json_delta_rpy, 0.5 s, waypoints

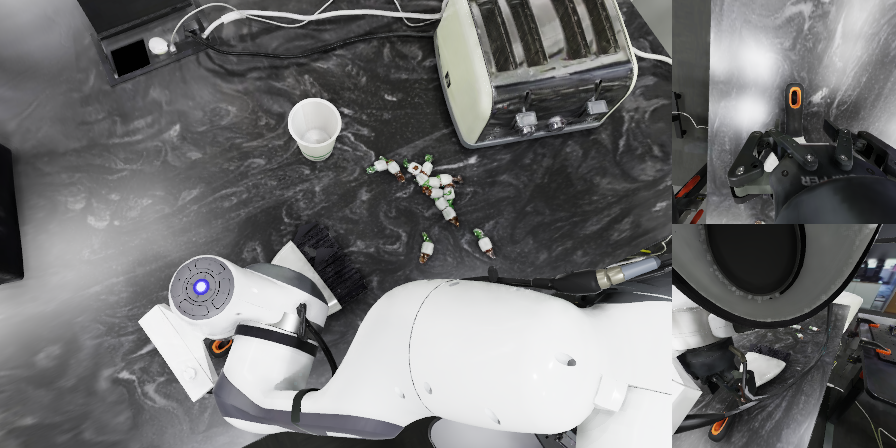R 507 465 44, -1 9 -100, 99 12 0, 78. Camera 375 353 955, 20 -12 -97, -52 -86 0

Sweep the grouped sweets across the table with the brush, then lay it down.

{"arm": {"position": {"x": -4.7, "y": -12.0, "z": 68.5}, "rotation": {"roll": -0.2, "pitch": 0.6, "yaw": -0.1}, "grip": 1.00}}
